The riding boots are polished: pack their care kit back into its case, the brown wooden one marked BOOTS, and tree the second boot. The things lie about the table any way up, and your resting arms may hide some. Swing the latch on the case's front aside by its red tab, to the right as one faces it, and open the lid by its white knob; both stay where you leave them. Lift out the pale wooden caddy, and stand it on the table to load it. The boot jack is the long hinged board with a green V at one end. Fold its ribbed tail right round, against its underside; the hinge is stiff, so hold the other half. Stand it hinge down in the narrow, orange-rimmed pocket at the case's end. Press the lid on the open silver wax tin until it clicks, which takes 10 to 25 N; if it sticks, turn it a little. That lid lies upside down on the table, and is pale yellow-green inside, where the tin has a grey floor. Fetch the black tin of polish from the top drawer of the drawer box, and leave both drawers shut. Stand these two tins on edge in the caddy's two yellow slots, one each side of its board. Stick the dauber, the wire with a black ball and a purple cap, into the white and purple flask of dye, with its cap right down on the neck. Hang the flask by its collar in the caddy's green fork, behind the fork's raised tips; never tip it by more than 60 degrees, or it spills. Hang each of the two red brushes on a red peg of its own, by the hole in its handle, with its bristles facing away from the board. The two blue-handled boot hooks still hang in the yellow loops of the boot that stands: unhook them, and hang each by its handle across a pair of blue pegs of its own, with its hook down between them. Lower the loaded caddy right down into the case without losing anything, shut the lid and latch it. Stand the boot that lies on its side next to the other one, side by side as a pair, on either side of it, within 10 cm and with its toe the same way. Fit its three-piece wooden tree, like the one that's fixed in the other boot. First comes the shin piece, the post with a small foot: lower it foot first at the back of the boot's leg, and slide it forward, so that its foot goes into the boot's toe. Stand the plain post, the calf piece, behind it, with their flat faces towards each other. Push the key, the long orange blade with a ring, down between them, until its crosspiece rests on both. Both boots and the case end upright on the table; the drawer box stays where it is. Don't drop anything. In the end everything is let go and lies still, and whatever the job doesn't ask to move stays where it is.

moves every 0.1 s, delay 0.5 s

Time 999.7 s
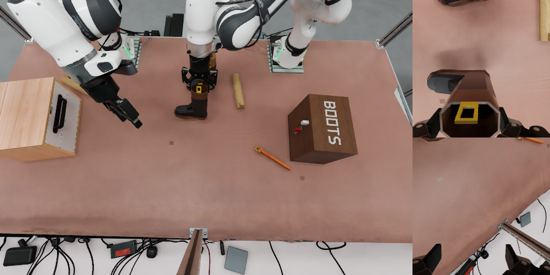C571 R441638306530588462576454454088e371567439 L492674363497597476600501490075e597573428

L519506529509495499490
L517503523507496499490
L516501521506497500490
L515500520506497500490
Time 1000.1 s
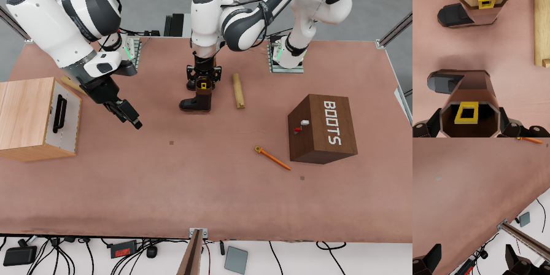C571 R441638305531587462576454454088e371567439 L496678370498599485600501496075e599572430

L514501520506497500490
L514501519506497500490
L513502519506497500490
L513502519506497500490
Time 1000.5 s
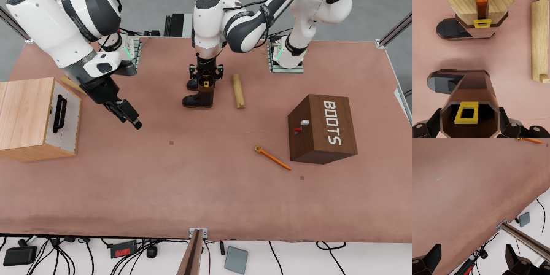C571 R441638305531587462576453454088e371567438 L499682376499600492600501500075e600571431

L512500517505497500490
L511498514504498500490
L510497512503498500490
L509496512503498500490
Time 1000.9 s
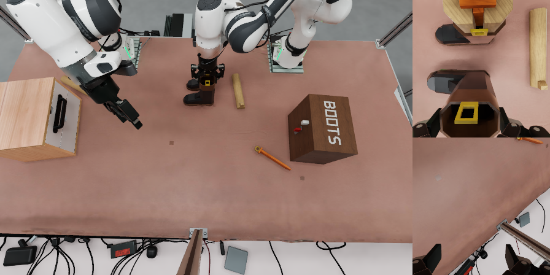C571 R441638305531587462576453454088e371567438 L500683379499600495600501501075e600571432

L509496512503498500490
L509496512503498500490
L509497510
L508497506
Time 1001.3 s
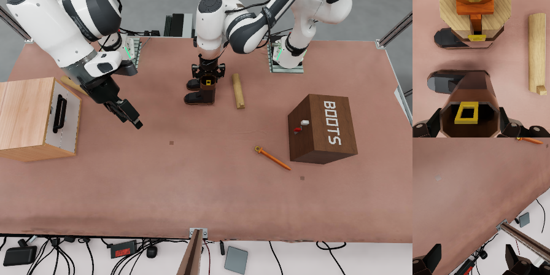C571 R441638305531587462576453454088e371567438 L501684381500600497600500502075e601571432

L505498503
L502499501
hold
L497501500
L497501500
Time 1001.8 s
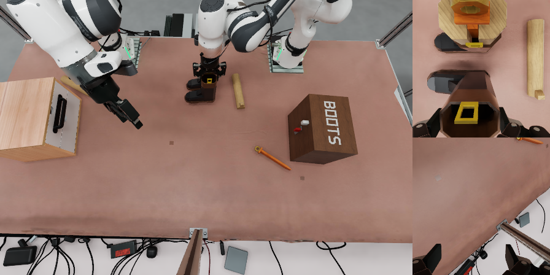C571 R441638305531587462576453454088e371567438 L502683383499600499600501504075e602570434

L497501499
L497501499
L497501499
L497501499
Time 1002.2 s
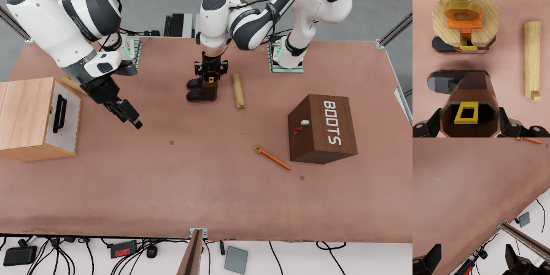C571 R441638305531587462576453454088e371567438 L504683384500600500600500504075e603569435

L497501499
L497501499
L497507504500500500490
L498512508498499500490
L498517512497499500490
L498519513496498500490
L498519511495498500490
L498517507494498500490
L499515503494498500490
L499515500494498500490
L499513498494499500490
L498513497494499500490
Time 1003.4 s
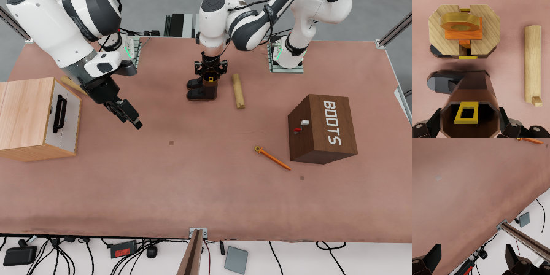C571 R441638305531587462576453454088e371567438 L503686387500600501600500504075e602569435

L498514497495499501490
L498512497495499501490
L498509496495499501490
L499507496495499500490
